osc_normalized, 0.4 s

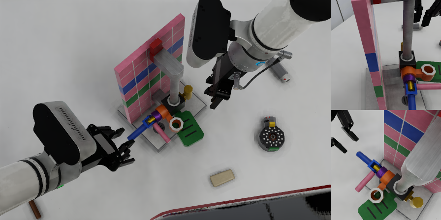R 385 -77 164, 10 25 -96, 95 -30 2, 15. L 320 100 129, 40 -59 -70, -85 -52 -4, 22. Camera 100 55 831, 35 -6 -93, -16 -99 0

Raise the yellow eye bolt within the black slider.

[0.012, -0.018, 0.004, -0.005, 0.001, 0.040, 0.52, 0.000, 0.000, 0.000, 0.000, 0.000, 0.000, 0.27]
